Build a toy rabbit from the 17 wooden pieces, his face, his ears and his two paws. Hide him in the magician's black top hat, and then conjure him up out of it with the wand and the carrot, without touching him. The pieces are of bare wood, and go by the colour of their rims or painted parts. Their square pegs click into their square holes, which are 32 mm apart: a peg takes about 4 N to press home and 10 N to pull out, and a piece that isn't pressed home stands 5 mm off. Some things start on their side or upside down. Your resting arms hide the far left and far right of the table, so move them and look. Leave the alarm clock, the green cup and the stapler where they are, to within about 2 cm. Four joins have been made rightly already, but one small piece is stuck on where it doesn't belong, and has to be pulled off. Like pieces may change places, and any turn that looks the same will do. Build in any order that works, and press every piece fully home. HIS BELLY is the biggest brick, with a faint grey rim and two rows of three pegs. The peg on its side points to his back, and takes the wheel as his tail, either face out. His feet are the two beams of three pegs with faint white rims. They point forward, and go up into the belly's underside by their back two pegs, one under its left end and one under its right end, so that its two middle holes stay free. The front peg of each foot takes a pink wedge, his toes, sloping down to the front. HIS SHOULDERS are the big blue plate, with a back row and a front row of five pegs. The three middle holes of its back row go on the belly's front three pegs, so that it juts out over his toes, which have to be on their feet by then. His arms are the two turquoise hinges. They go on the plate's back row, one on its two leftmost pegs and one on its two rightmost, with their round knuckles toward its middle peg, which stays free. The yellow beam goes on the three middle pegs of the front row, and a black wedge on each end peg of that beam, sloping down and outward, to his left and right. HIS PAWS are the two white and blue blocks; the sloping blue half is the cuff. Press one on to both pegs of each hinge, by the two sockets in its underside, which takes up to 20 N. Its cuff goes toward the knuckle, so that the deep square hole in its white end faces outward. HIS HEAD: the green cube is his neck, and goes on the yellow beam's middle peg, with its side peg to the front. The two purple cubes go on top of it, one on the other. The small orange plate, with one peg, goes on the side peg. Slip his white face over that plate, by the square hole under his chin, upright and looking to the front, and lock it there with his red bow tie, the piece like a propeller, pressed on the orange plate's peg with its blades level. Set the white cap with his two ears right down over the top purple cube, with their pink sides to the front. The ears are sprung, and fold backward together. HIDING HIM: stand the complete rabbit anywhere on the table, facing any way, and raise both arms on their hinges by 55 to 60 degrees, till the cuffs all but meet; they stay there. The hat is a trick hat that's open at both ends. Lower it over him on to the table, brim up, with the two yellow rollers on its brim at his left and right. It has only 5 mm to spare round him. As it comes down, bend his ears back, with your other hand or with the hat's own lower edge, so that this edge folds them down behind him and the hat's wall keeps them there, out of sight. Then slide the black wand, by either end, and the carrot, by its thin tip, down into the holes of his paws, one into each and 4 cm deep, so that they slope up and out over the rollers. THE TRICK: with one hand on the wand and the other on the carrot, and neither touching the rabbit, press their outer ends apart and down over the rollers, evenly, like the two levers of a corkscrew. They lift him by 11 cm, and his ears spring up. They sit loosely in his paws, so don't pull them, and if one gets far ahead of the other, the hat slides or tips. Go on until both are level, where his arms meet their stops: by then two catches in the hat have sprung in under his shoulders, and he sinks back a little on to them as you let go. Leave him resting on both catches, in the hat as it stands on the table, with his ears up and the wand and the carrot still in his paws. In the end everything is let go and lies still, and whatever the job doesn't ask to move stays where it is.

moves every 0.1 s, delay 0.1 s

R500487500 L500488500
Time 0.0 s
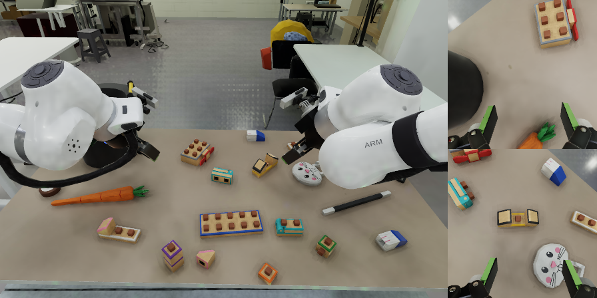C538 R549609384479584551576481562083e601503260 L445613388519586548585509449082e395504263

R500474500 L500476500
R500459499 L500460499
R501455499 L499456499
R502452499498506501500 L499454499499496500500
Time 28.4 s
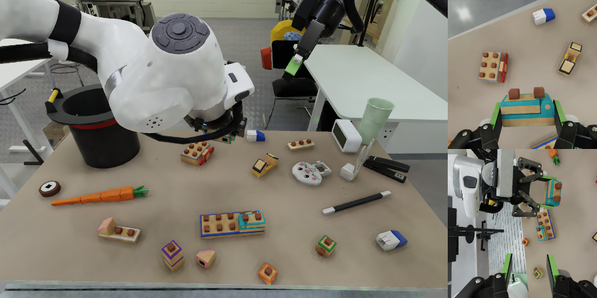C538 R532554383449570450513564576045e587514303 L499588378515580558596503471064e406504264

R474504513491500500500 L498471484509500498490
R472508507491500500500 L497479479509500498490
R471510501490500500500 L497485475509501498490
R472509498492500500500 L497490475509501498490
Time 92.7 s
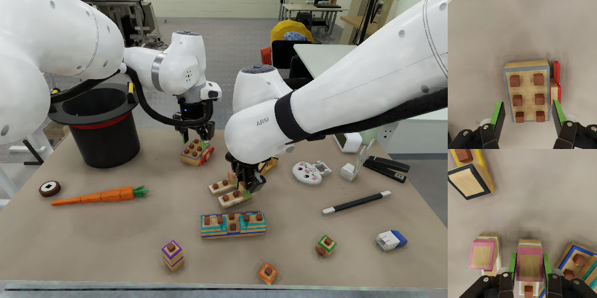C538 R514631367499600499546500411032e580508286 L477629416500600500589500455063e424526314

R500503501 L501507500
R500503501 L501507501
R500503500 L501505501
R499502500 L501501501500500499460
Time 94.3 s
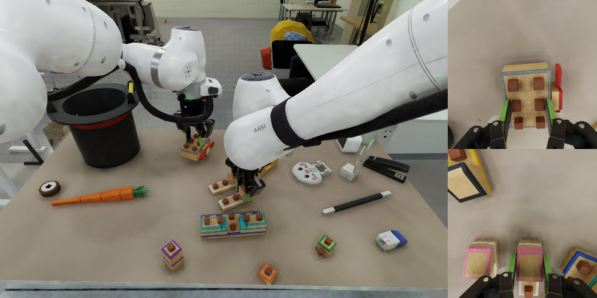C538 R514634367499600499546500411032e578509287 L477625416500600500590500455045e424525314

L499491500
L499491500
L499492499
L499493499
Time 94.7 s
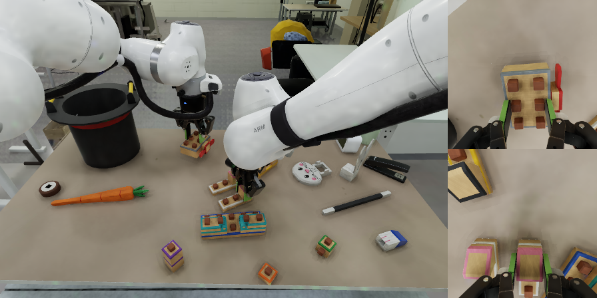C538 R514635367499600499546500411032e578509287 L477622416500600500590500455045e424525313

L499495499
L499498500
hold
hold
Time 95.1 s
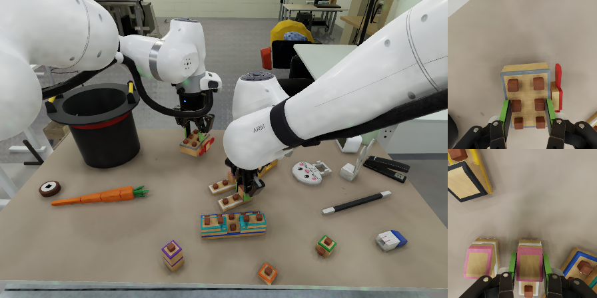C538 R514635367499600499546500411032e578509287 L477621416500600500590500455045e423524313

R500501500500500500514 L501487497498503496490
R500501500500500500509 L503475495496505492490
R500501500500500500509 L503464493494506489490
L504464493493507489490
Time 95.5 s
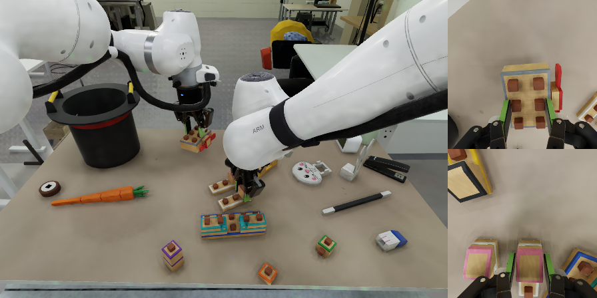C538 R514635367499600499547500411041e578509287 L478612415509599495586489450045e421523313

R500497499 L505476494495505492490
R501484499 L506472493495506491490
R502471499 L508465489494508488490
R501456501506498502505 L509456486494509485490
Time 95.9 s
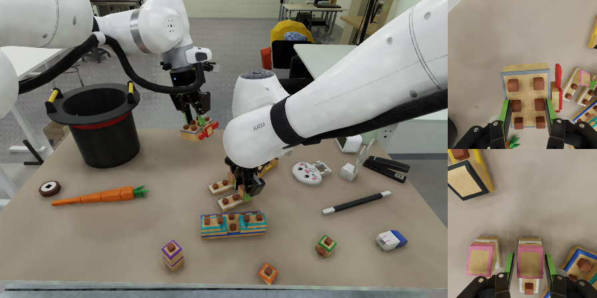C538 R513632367499600499547500412040e580508286 L480601412521597486579475444045e418522312

R500452502512495505505 L508459484494508485490
R498453500515493508500 L514464480494508485490
R497453500515493508500 L514464480495508485490
R496452503516494507500 L514464478496507485490
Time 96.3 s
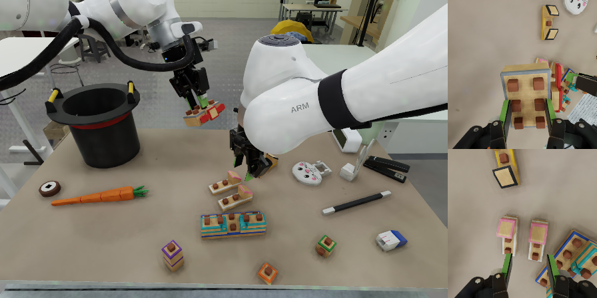C538 R512608368487598518554522419046e596504276 L485582404541587473562452438045e413520311

R496452503516494507500 L514466475496507485490
R497459502515494506500 L515481475496506486490
R498466502513495505500 L515495477497505488490
R497471502511496504500 L513502479498504489490
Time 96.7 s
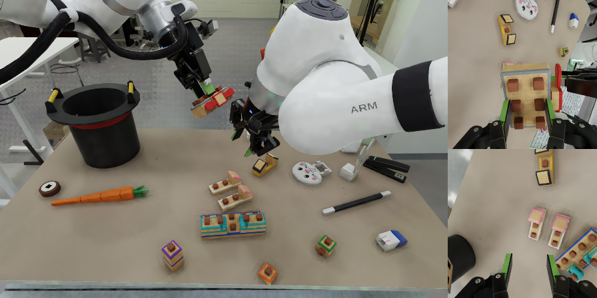C538 R510591370477591535558542430046e607503268 L490573395553577465547439436045e410517309

R497469502511496504500 L508499488499502494490
R498466502512496503500 L501497496
R497468501511497503500
R497470502511497503500
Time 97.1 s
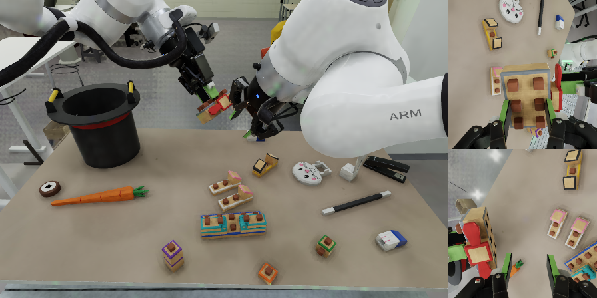C538 R508575370469581549559557443046e613503262 L493573391558573463540435435045e410516306

R497473503510497503500
R498478502508498503500
R498483501506498502500
R498488501505499501500
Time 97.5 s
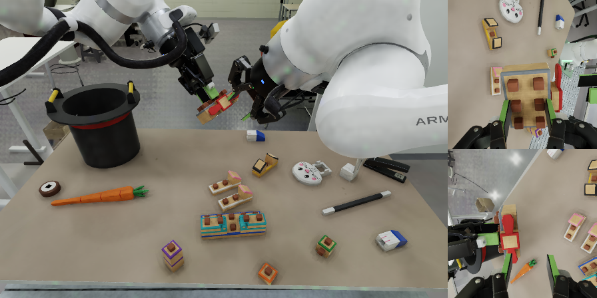C538 R506565372464574557559566453046e615504258 L493573391558573463540435436045e410516306

R497495504505499501500
R495498507505499501500
R495501508504499501500
R495500507503500501500
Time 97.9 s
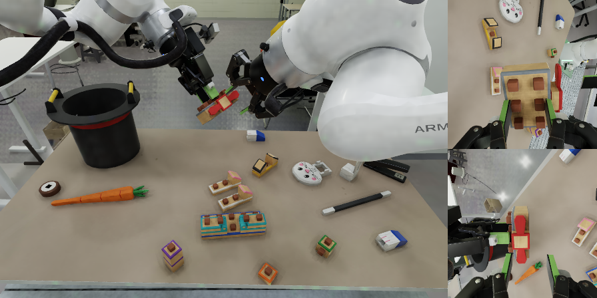C538 R505564374462570561559569458046e614504258 L493573391558573463540435436045e410516306

R495499506503500501500
R496499507504499501500
R495500507504499501500
R497500504
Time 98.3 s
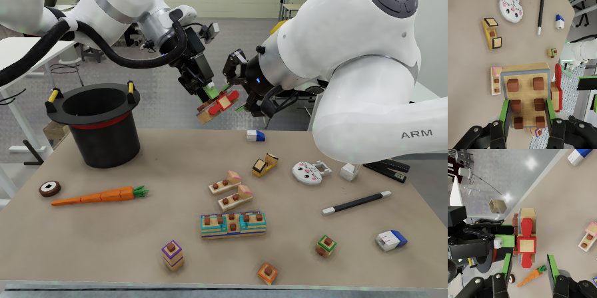C538 R503563377460566564559572462046e611503259 L493573391558573463540435436045e410516306

hold
hold
hold
hold
hold
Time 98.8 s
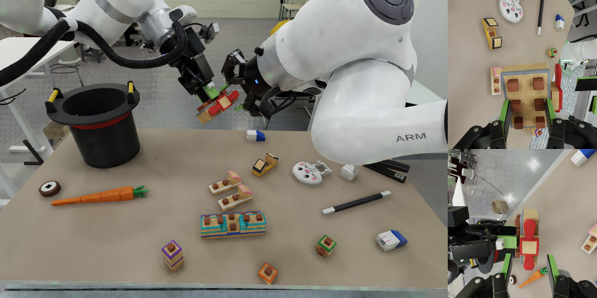C538 R503563377460566564558572463046e610503260 L493573391558573463540435436045e410516306

R498505505
R495509509
R493509511
R493507508
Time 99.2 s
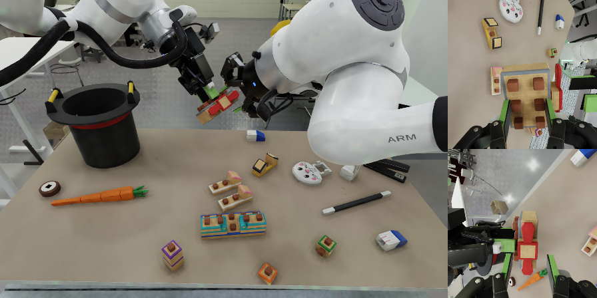C538 R501566380460566564559572463046e608503261 L493573391558573463540435436045e410516306

R496504506
R496505505
R497503504
R496503504
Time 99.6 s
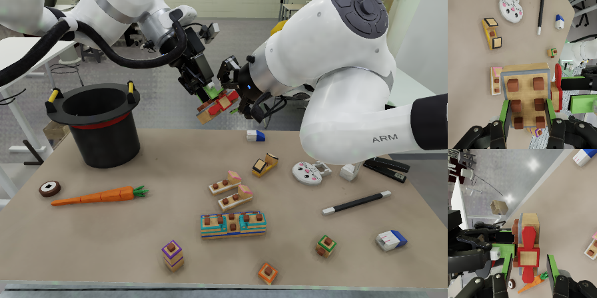C538 R500568381460566564559572463046e605502264 L493573391558573463540435436045e410516306

R497503504
R497504504
R497503503
R498501502
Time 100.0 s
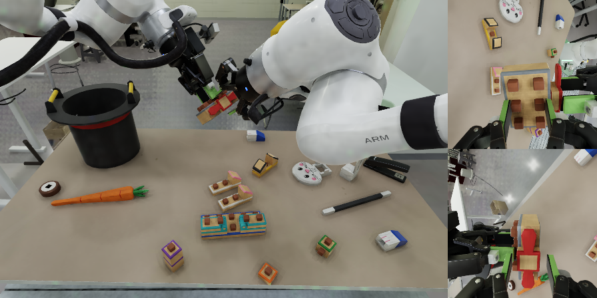C538 R499570383460566564559572463046e603502265 L493573391558573463540435436045e410516306

R498501502500500501460
R499501501500500501460
R499501500500500500460
R499500500500500500467
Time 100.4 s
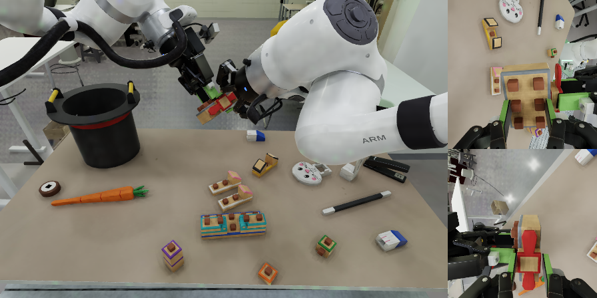C538 R499570383460565564558572463031e603502266 L493573391558573463540435436045e410516306

R500500500500500500470
R500500500500500500470
R500501500500500500470
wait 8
R500499499
R501498498
R502497496
R502496495
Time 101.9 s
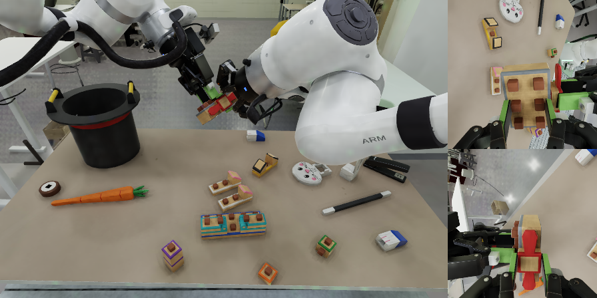C538 R499570383460565564558572463031e603502265 L493573391558573462540435436045e410516306

R503495495
R503494494 L498502502
R503493493 L498502502
R504492492 L497503503
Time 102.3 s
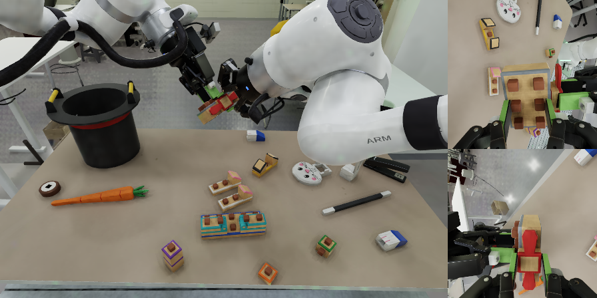C538 R500568382460565564558572462031e605502264 L494572390558572462539434436045e410516306

R505491491 L496504505
R505490490 L496505506
R506491490
R506489492 L503499497
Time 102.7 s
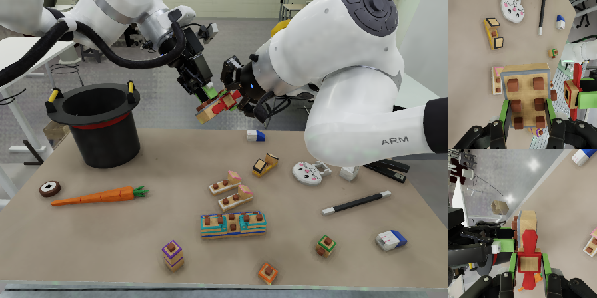C538 R502566378460565564558572463031e608503261 L493573391558573463540435436045e409516306

R505492495
R502496498
hold
R499497501
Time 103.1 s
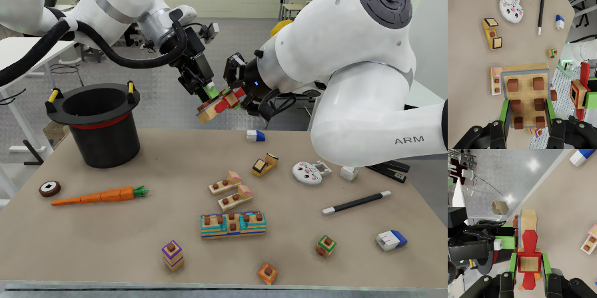C538 R503565377460566564558572462031e609503259 L493573391558573463540435436045e410516306

R500496501
R500497501
hold
hold
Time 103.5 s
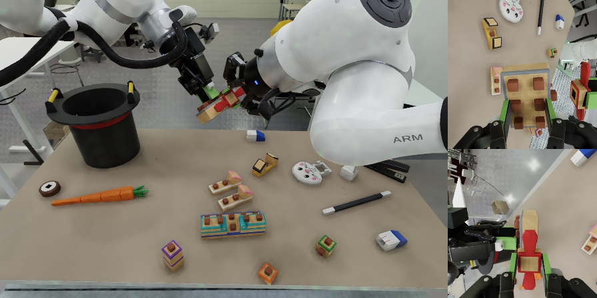C538 R503564377460565564558572463031e610503258 L493573391558573463540435436045e410515306

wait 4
R506491492499500499490 L502497493506505500490
R512483483498500499490 L504494486512511500490
R523483478494500497490 L504499483513512501490
R529491479492500496490 L503507486511510501490
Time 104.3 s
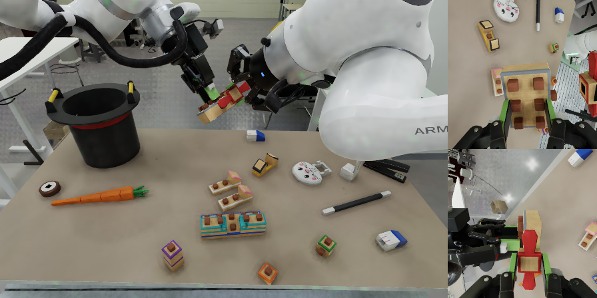C538 R508558371462568562559570460031e616504255 L494571386553577466531445423045e410513302

R523495486493500496490 L501512492507507500490
R520507487494501497490 L502510493507507500490
R521521487493501496490 L501509493508509501490
R523524487493500496490 L501511492508509501490
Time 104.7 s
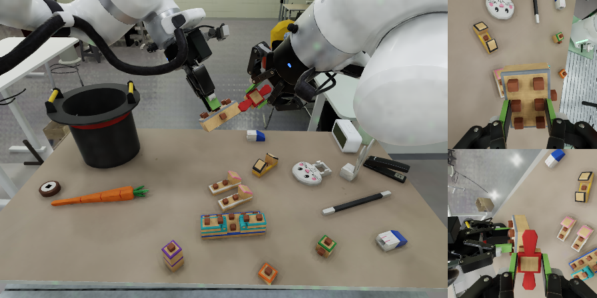C538 R518562366467577554563561452031e625507251 L495576382549581468520454414045e410511297

R522521487493500496490 L502512492508509501490
R520524487492501496490 L501512493508509501490
R519526488493501496490 L501511493508509501490
R518526489493501496490 L502511493508509501490
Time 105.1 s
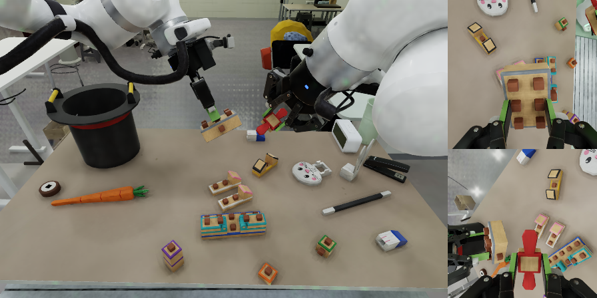C538 R526572360472585545566551445031e629509249 L496580379544585471508465407045e410510294

R519526489493501496490 L501512493508510501490
R518527490493501496490 L502512493508510502490
R517528491493501496490 L501512494507509502490
R516529492493501496490 L501512494507510502490
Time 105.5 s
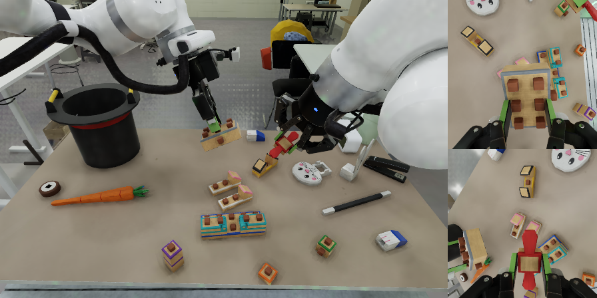C538 R534584355478591535568540439031e631510248 L496585376538589475494475403045e410509291

R515528493493501496490 L501512494507510501490
R513530494493501496490 L501512495507510501490
R512531494493501495490 L501512495507510502490
R512531495494501495490 L500512495506509502490
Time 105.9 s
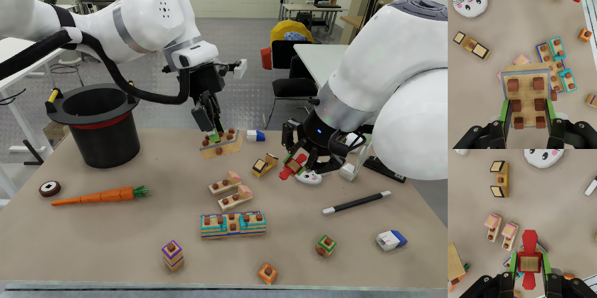C538 R540597351484596525570529434031e629509250 L496591373533592479479485403045e410508289

R510532496494501496490 L501513496506510502490
R509533496493501496490 L500513496506511502490
R508533498493501496490 L501512496506510503490
R506532498493502496490 L502512496506510502490
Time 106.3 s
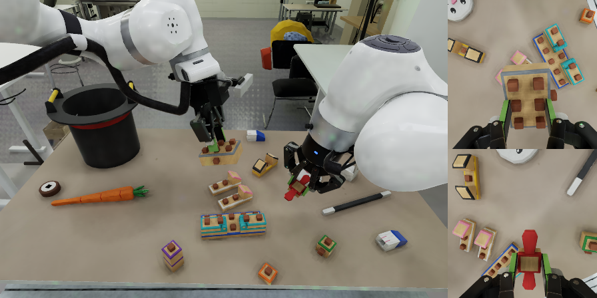C538 R544611348491599514570516431031e623506255 L497596371527595482464492407045e411508288

R506532498494502496490 L501513497506511502490
R506533498494501496490 L500514497506510502490
R505534499494501496490 L500513498506510503490
R505534499494501496490 L501513497505511503490
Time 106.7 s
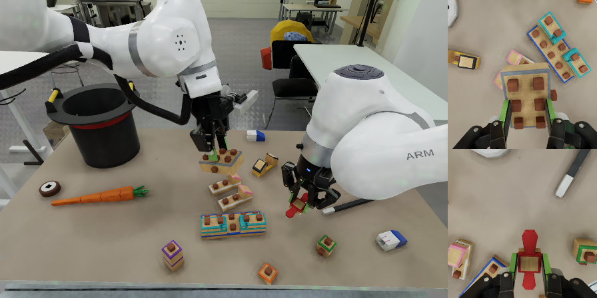C538 R547625347498600504570505428031e614504263 L497602369521597486450499413045e412508287

R503533500495501496490 L500512498505511503490
R501522501 L501516499506513504490
R499512502 L501520498507515504490
R500505501 L503521498506516505490
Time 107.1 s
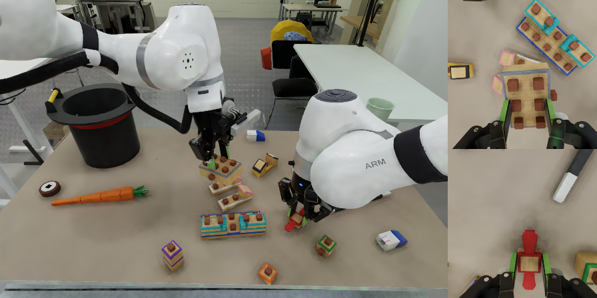C538 R547634346501600500569499428031e607503269 L497608368514599491433502426045e413508287

R500506501 L501521499506516505490
R500506502 L502519500505516505490
R500504502 L502518499505515505490
R500502501 L502512501503510503490
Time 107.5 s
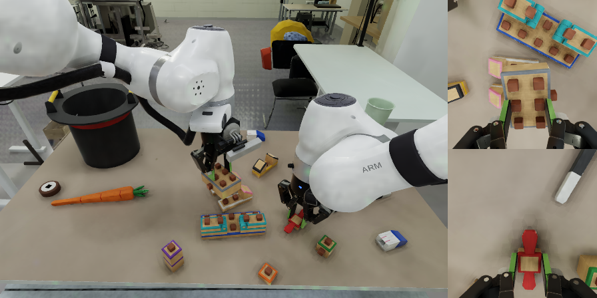C538 R548636346501600500569499428031e606503270 L497616367505600496417502444045e415509289

L504508504502505502490
R500502501 L504506506501504502490
R500502501 L505507506501504502490
R500502501 L505506504501503501490
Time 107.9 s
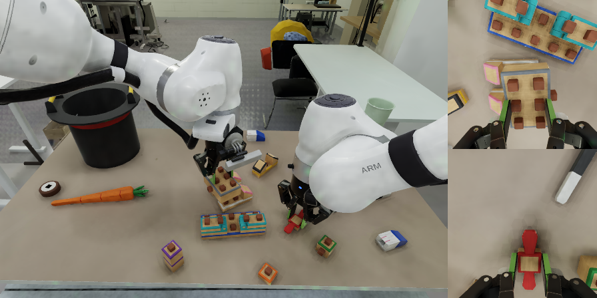C538 R548637346501600500569499428031e605503270 L499620368502600498413501450045e417510291

L503505504501503501490
L504505504501503501490
L505506505501503501490
L504503505
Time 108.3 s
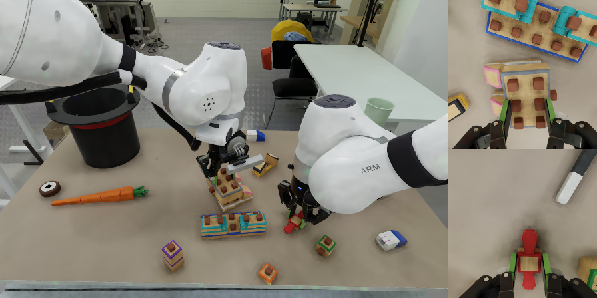C538 R548637346501600500569499428031e605503271 L500622369501600499411500454045e418512293

L502501502
L501499501
hold
hold
R500501500500500500514 L501500502
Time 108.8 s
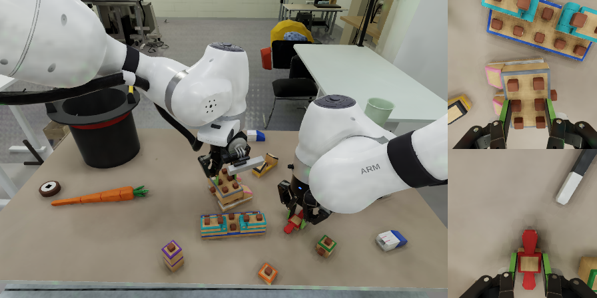C538 R548637346501600500569499428031e605503271 L500622369501600499411500455045e419512294

R500501500500500500510 L502501502
R500501500500500500510 L502502502
L501502501
R500486500500499500540
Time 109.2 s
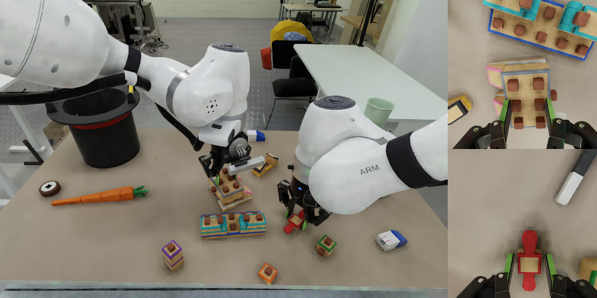C538 R548637347501600500569499428041e606503270 L500623370501600499411500455045e419512295

R499474500500498500540 L500501501
R504465504500492500539 L500502501
R509467509500487500529 L500503501
R509476510499490500521 L500502501
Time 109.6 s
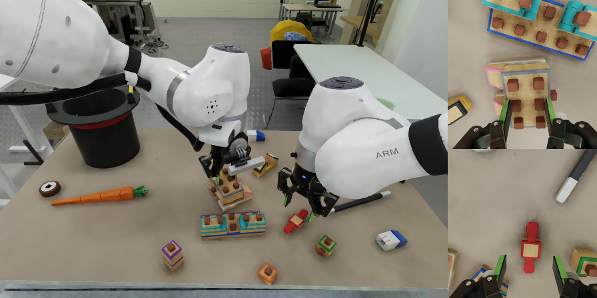C538 R548625348500600501577500436070e611503265 L500623370500600499411500455045e419512295

R509475510499490499512 L500501500
R509472511500487499500 L500501500
R509473511500489500500 L500502500
R512473508499489500500 L500502500
